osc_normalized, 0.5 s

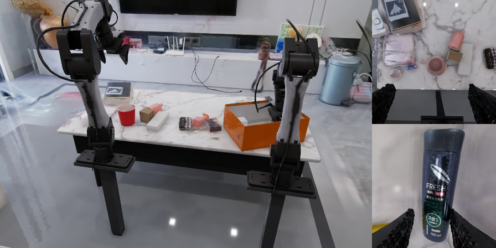R 359 -353 39, 17 -20 -97, 42 -87 25, 47. L 273 357 305, 43 1 -90, 1 -100 -1, 94. Camera -706 -149 602, 85 18 -49, 21 -98 0

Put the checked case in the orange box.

[-0.018, 0.167, 0.598, 0.013, -0.046, -0.045, 0.00, 0.000, 0.000, 0.000, 0.000, 0.000, 0.000, -1.00]
